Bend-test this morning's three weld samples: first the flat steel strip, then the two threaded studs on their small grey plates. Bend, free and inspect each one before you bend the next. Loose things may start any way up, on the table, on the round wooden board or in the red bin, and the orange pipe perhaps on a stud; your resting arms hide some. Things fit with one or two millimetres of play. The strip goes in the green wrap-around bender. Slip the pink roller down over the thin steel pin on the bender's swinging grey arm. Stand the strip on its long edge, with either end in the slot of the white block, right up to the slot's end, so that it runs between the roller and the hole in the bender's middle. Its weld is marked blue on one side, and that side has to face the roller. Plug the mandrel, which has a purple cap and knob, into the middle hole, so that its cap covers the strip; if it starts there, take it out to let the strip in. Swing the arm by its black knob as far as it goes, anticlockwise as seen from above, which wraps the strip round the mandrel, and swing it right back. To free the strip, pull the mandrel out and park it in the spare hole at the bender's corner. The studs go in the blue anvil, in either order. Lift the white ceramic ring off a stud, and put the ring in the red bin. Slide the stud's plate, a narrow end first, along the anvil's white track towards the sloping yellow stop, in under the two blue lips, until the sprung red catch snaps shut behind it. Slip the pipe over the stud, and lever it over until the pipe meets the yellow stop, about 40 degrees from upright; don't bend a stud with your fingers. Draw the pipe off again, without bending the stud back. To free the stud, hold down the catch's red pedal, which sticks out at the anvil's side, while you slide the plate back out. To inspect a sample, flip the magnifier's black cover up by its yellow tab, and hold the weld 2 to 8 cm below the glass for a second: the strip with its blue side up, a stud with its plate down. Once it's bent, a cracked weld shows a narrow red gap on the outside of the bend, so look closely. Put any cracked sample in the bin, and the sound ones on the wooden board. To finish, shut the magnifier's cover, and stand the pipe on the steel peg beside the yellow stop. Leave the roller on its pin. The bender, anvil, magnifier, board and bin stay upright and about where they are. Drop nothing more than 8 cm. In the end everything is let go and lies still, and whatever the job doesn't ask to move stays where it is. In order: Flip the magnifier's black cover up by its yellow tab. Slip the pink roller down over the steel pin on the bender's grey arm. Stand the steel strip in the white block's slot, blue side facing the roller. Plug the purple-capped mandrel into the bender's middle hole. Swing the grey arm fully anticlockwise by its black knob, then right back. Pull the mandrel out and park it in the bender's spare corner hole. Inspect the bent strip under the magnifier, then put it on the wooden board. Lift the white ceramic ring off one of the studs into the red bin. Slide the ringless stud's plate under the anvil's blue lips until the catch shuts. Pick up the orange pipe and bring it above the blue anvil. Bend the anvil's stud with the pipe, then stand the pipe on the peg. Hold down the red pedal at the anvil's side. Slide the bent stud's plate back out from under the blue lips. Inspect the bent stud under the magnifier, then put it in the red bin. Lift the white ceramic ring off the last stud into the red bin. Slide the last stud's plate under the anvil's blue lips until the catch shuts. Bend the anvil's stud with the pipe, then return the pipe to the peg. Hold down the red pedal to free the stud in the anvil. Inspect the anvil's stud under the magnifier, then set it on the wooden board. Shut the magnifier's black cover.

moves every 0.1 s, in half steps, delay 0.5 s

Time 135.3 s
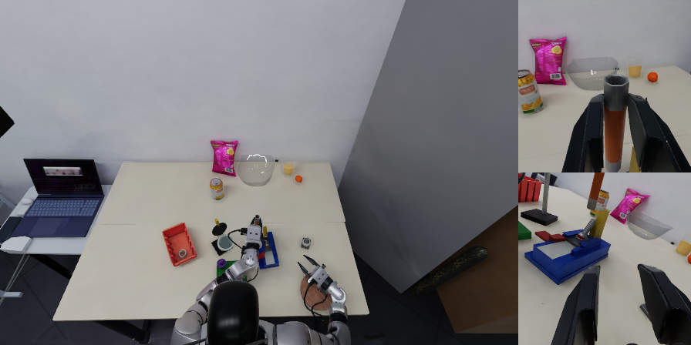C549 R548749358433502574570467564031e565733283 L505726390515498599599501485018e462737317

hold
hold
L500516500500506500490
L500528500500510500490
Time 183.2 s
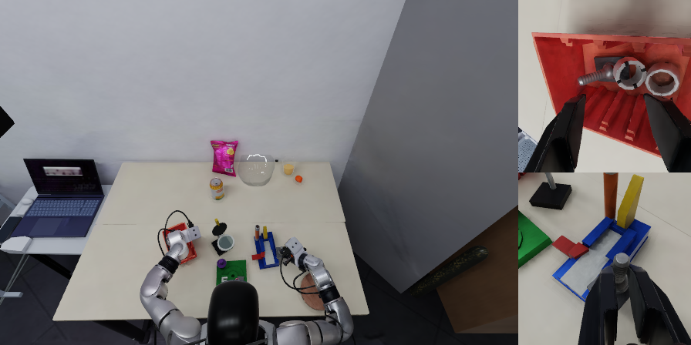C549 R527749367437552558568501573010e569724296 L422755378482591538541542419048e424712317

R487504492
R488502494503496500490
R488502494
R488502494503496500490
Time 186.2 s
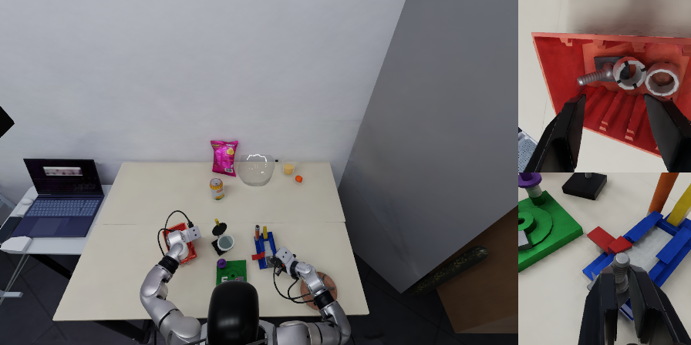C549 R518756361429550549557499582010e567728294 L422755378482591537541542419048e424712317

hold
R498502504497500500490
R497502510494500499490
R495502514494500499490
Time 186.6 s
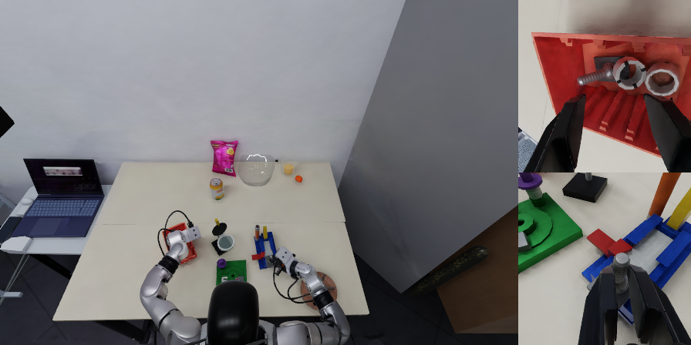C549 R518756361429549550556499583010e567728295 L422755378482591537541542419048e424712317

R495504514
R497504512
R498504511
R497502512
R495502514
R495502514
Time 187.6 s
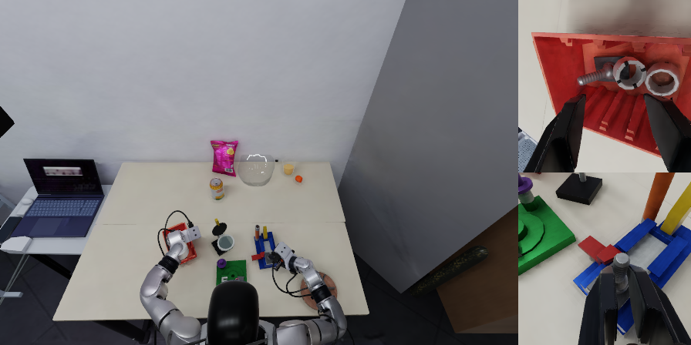C549 R517756365429551548557501582010e565728299 L422755378482591537541542419048e424712317

R495502514
R495502514
R495502514
R495502514
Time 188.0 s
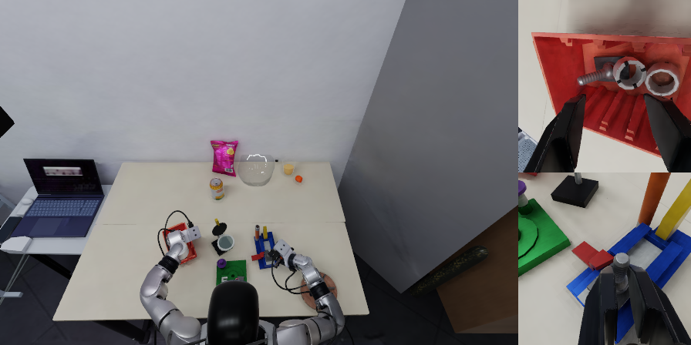C549 R516756368429551548557501582010e564729301 L422755378482591537541542419048e424712317

R496502515
R496502515
R497502512
R497502512
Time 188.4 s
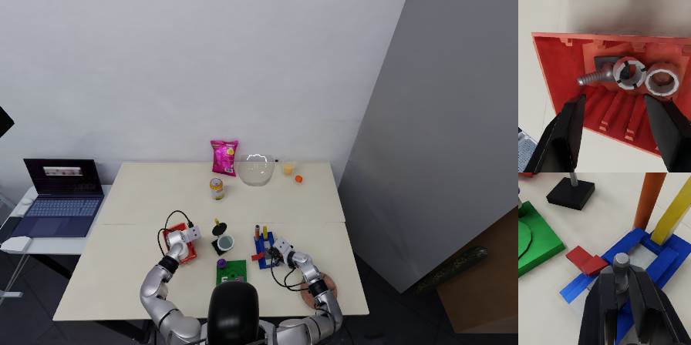C549 R516756370429551549557501582010e563729303 L422755378482591537541542419048e424712317

R496502515
R496502515
R495504514
R495504514
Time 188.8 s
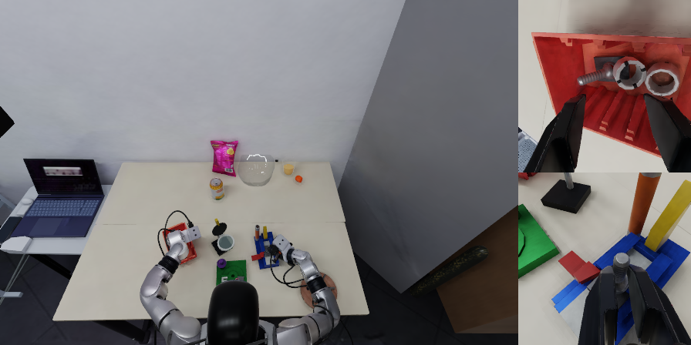C549 R516756373429551549557501582010e562729306 L422755378482591537541542419048e424712317

R495504514
R495502514
R495502514
R497504512
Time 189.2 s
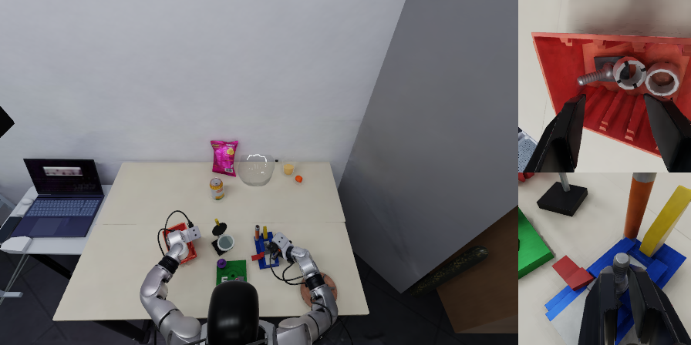C549 R515756375429551549557501582010e560728308 L422755378482591537541542419048e424712317

R498504507
R496504505
R500500500500500500490
hold
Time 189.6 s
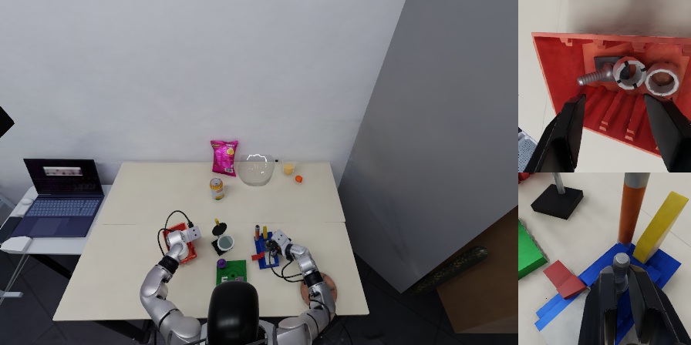C549 R515756378429551549557501582010e559728310 L422755378482591537541542419048e424712317

hold
hold
hold
R500502500502502496490
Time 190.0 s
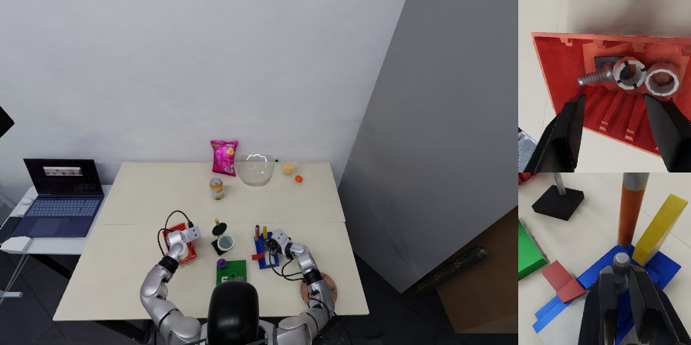C549 R514756378428551547556502583011e559728311 L422755378482591537541542419048e424712317

R500502500502502496514
R500502500502502499514
R500500497500500500510
hold
R518486487 L513492478499504486500
R535474477 L526482454499508471500
R536460474505510504500 L545472443499512458500
R521450477511520509500 L559464449501514454500
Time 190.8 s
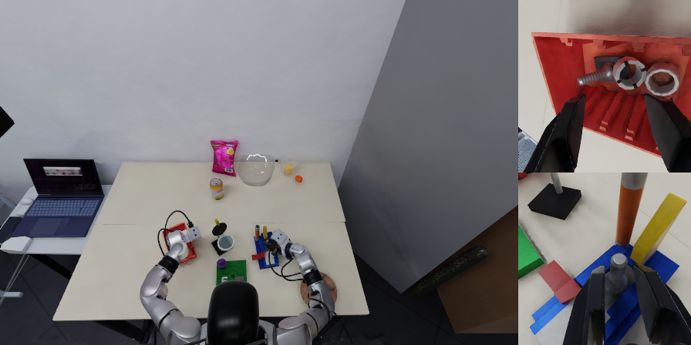C549 R515756378429551549557500582023e559728310 L422755378482591537541542419048e423712316

R505448486517530513500 L565462453501516454500
R495446494522534513500 L564458456504516455500
R484452499522536513518 L565456460506514454500
R480456500522538513518 L566452464509514454500
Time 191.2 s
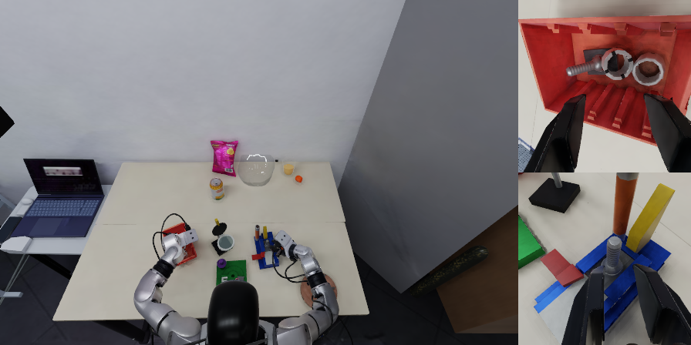C549 R519755376431552550558499582023e562727307 L422754372490593536543537418048e420711312

R474464502522538513510 L568450470510514456500
R473472500523538511500 L567446473510514456500
R470480502521538509500 L568448478510514456500
R468488504520540507500 L567450480511514457500
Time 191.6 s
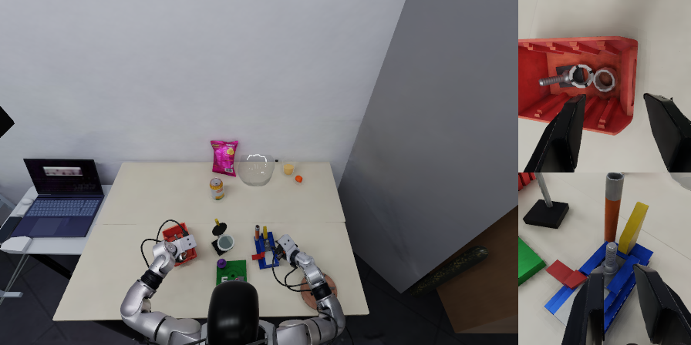C549 R521748373439543566572496570027e564729300 L430749363515592535546525415048e414709304

R465496506520540507500 L571452485514514458500
R466500508520538507500 L572454487513514456500
R468504511520536507500 L569460492512512459500
R473510510516532505500 L562468497508510464500
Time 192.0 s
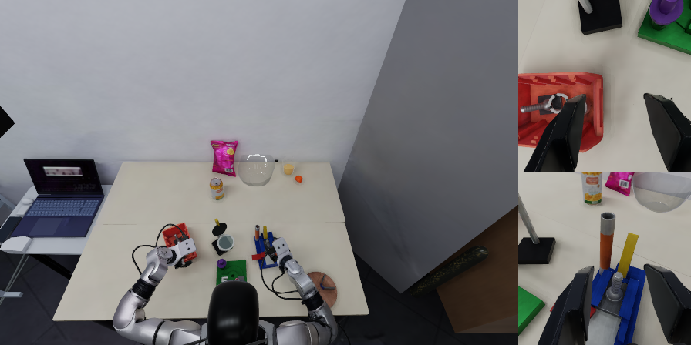C549 R516742374453529584586494550041e559737296 L440743357540584536545516412048e412709297

R476508508515524504500 L552478497507510472500
R480504507512518503500 L543486498506508478500
R482504506511514502500 L534490500504508482500
R482504506510510503500 L530492500503506483500
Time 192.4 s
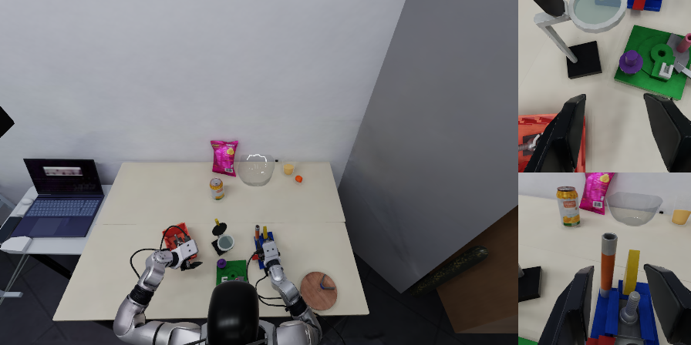C549 R509741377477514596597496524041e547745296 L453735354564567537541511410048e412714295

R482502503508506501500 L526494501502506486500
R483500500507506502500 L524496499501504487500
R483500500507506502500 L522496499502504489500
R481500501507504502500 L522496499502504489500
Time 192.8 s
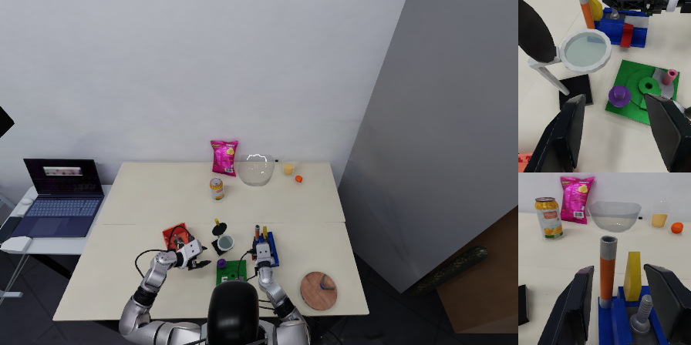C549 R508743379491507599600497509041e540747296 L461732354574556537538509408048e413718296

R481500501507504502500 L522496499502506489500
R483498497 L518498497500504493500
R484496495 L510498497499502496500
R484494495 L506498495
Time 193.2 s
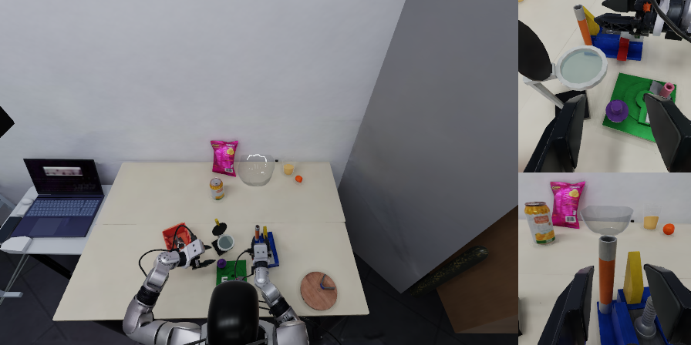C549 R507744380498503600600497502041e536748296 L464732355578551536537508408048e415720297

R484494495 L506498495
R484494495 L506498495
R488494497 L503498498
R490496497
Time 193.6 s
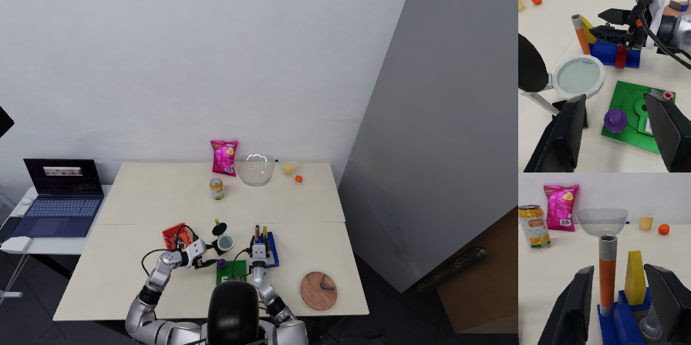C549 R507744381501501600600498499041e534748296 L466731355580548536536509407048e415722298

R494498499
hold
hold
hold
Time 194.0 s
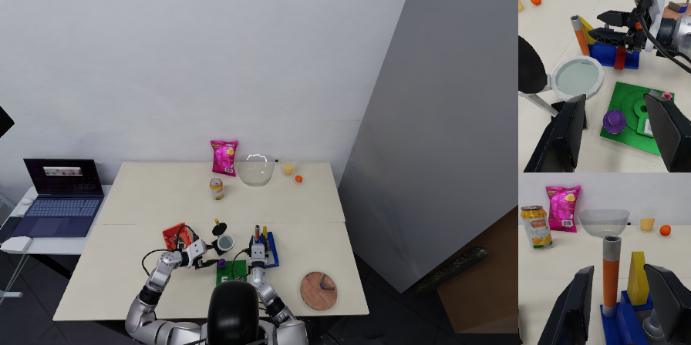C549 R506744381500501600600498500041e534748296 L467731355581548535536508407048e415722298

R500496520
R500494540498502501500
R504502546
R505512541495502504500
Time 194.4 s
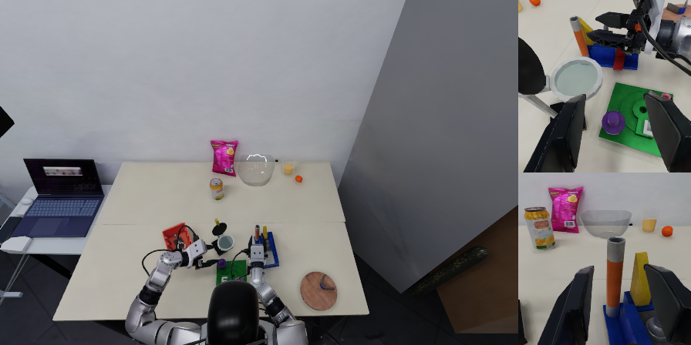C549 R505744381499500600600498501041e533748298 L467731355581547535536507407048e415722298

R506512532
R504508526
R505508516
R503506508
R502504503498500501460
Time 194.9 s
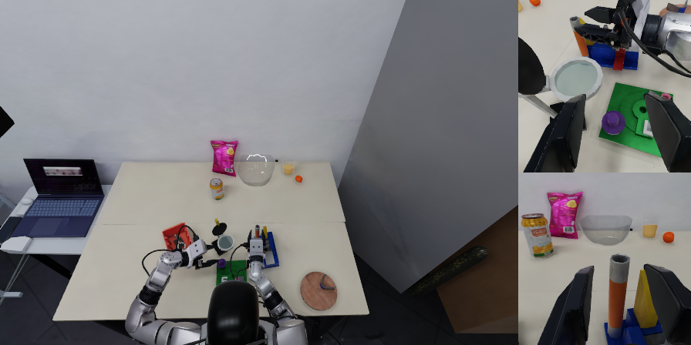C549 R505742387500499600600498500041e532746302 L467731355581547535536507407048e415722298

R502502503498500501460
R502502503498500501473
R501502502498500501482
R501502502498500501482
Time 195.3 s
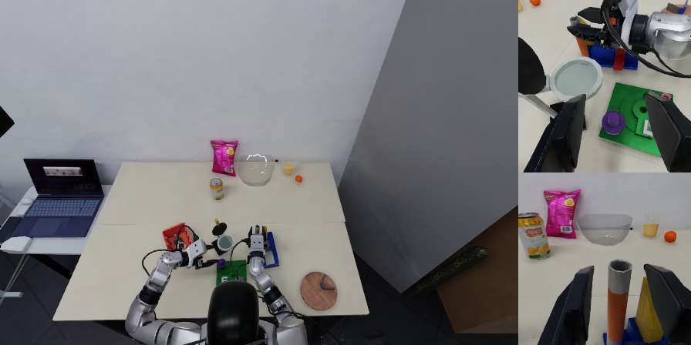C549 R505743391501500600600499499041e531745304 L467731355581547535536507407048e415722298

R501502502498500501482
R501480502
R500458500
R500440500
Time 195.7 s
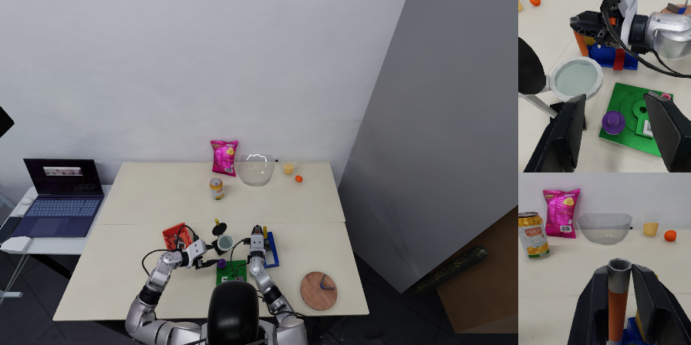C549 R505743391501500600600499499018e531745305 L467731355581547535536507407048e415722298

R502432499
R492438469500492503490
R482442439496484505490
R506438426499472506490
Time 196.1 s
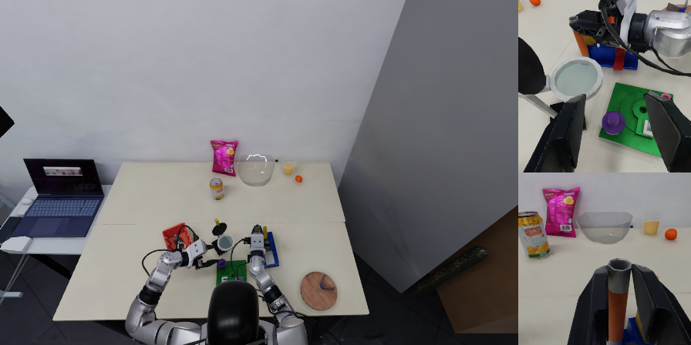C549 R505740391500502600600499500018e531745305 L467731355581547535536507407048e415722298

R534434428501462502490
R546452459503466500490
R531474482503474500490
R526494501500484500490
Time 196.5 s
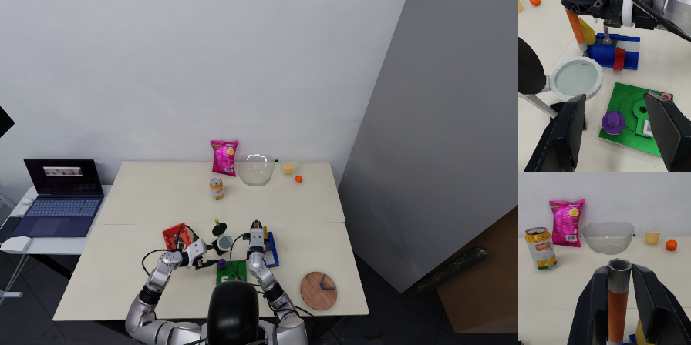C549 R504731389497502600600501503018e533744307 L467731355581547535536507407048e415722298

R525498504500490500490
R524500505500492500490
R524502505500492500490
R525502507502494499490
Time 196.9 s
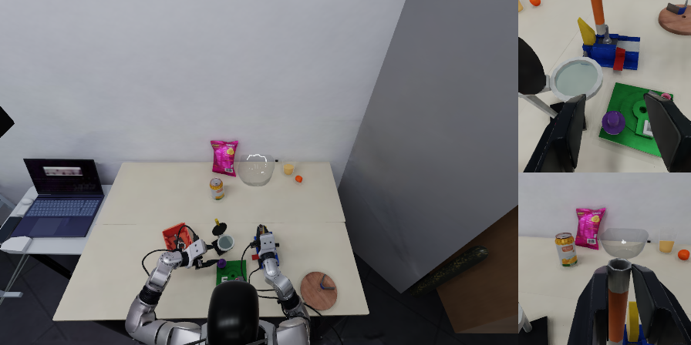C549 R509721379476501597597501524018e543744303 L467731355581547535536507407048e415722298

R523502508500494500490
R521502505
R515502504
R511502502
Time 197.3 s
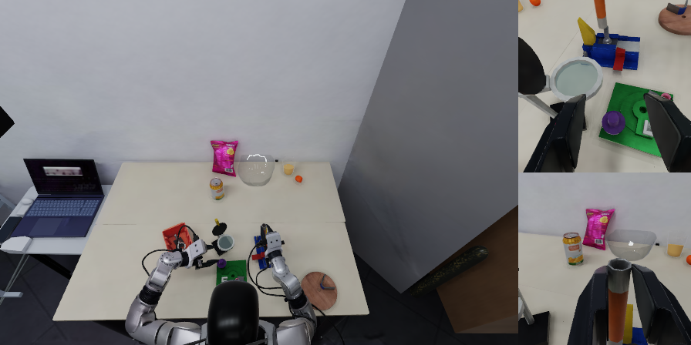C549 R511720379470501595595501530018e547742303 L467731355581547535536507407048e415722298

R511502502
R510502500
R510502500
R507502500
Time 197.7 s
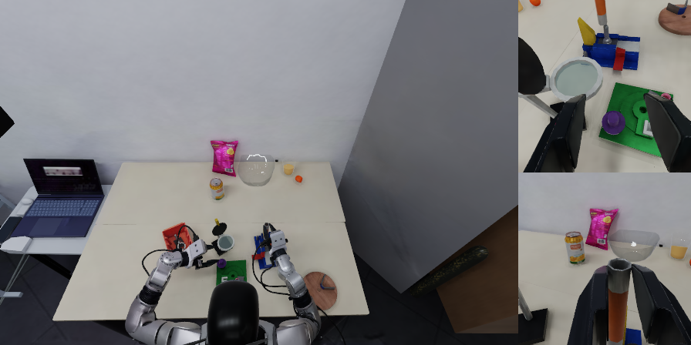C549 R513720380465501594594500535018e550741302 L467731355581547535536507407048e415722298

R504500502
hold
hold
hold
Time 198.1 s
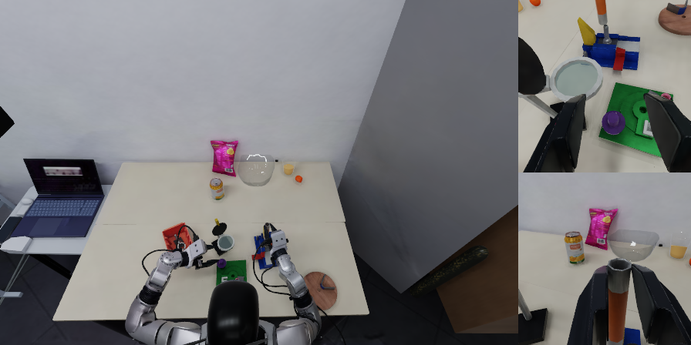C549 R514720380466501594594501534018e550741302 L467731355581547535536507407048e415722298

hold
R503504498
R506508495
R508508494
R505508496
R503510498
R502512499
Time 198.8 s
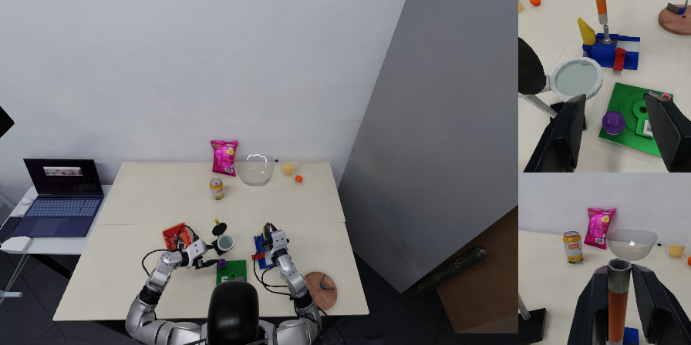C549 R515721380466501594594501534019e550741301 L467731355581547535536507407048e415722298

R498516501
R498516501
R498520501
R500518500
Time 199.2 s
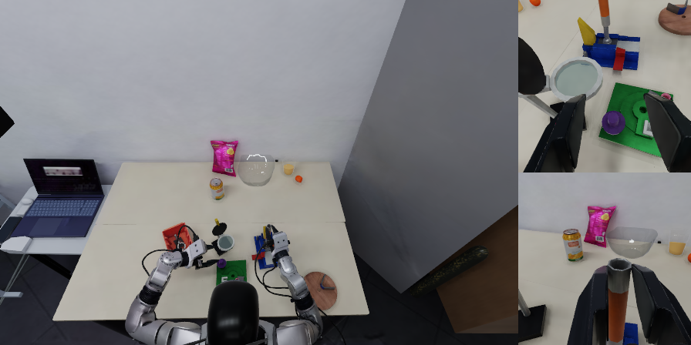C549 R516722379466501594594502534019e551742300 L467731355581547535536507407048e415722298

R498516501
R498516501
R497516500
R499516498
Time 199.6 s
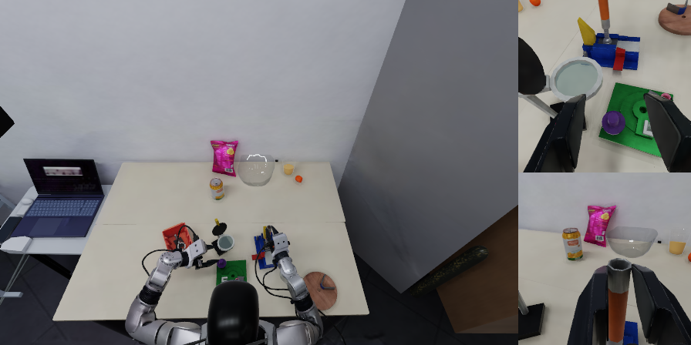C549 R516725379466501594594501534019e551742298 L467731355581547535536507407048e415722298

R499518498
R500518500
R497518500
R497518500
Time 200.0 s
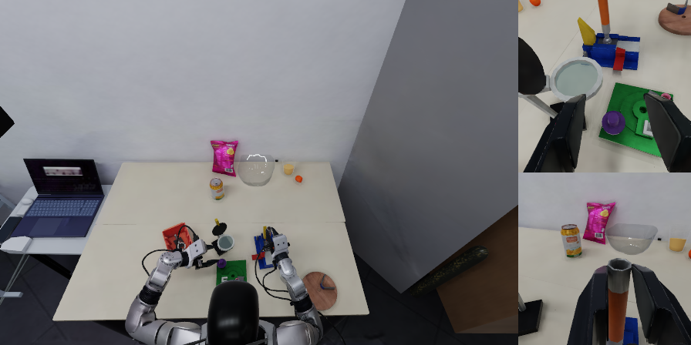C549 R516728380466501594594501534019e551743296 L467731355581547535536507407048e415722298

R497516500
R499510498
R499506498
R499504498
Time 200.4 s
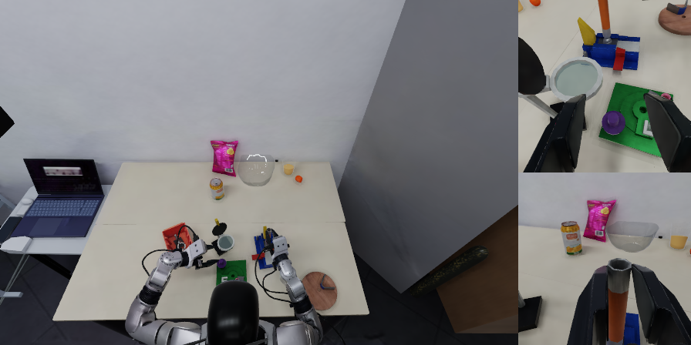C549 R516730380466501594594501534019e550744295 L467731355581547535536507407048e415722298

R500504500
R500504500
R500504500
R500504500
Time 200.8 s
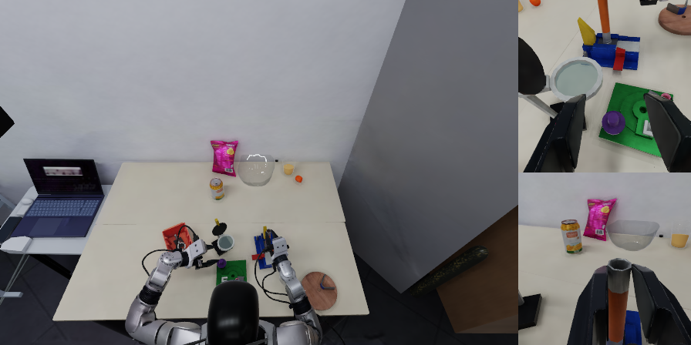C549 R516732379466501594594501534019e550744294 L467731355581547535536507407048e415722298

R500504500
R500504500
hold
hold
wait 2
